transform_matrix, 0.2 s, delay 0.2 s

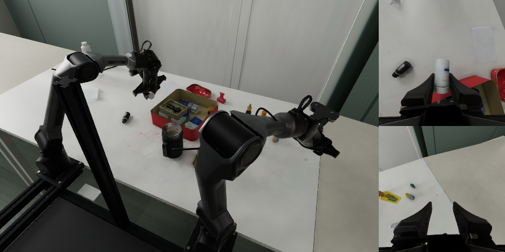R 347 -492 174, 62 -34 -71, -49 -87 0, 49. L 443 195 94, 23 31 -92, 91 -39 10, 32. Camera -285 -358 703, 67 32 -67, 43 -90 0
right matrix: 0.620 -0.487 0.615 0.347 -0.345 -0.874 -0.343 -0.492 0.704 0.000 -0.710 0.174; gripper: 0.049
left matrix: 0.332 0.914 0.235 0.443 0.864 -0.394 0.314 0.195 0.379 0.099 -0.920 0.094; gripper: 0.032

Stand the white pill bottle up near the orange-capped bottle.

right matrix: 0.622 -0.486 0.614 0.347 -0.346 -0.874 -0.341 -0.492 0.703 0.000 -0.711 0.174
left matrix: 0.288 0.929 0.234 0.430 0.957 -0.289 -0.031 0.069 0.039 0.233 -0.972 0.133; gripper: 0.000
